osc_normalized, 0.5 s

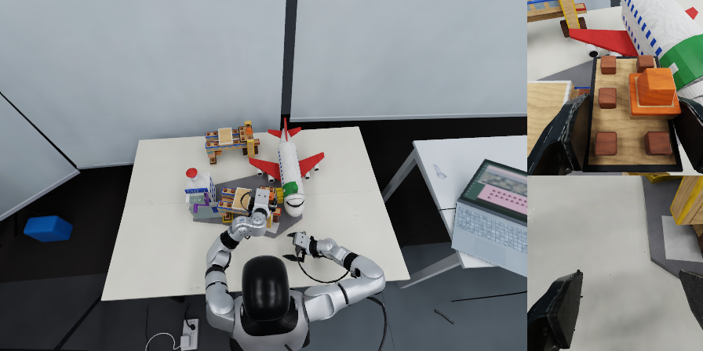R 241 -94 75, 28 82 -50, 95 -33 0, 78. L 396 -24 204, 84 -24 -49, -27 -96 0, 63. Camera -83 6 1153, 52 -3 -85, -9 -100 -2

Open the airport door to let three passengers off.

[0.000, 0.000, 0.000, 0.000, 0.000, 0.000, -1.00, -0.005, 0.007, -0.027, 0.022, -0.011, 0.017, -0.27]
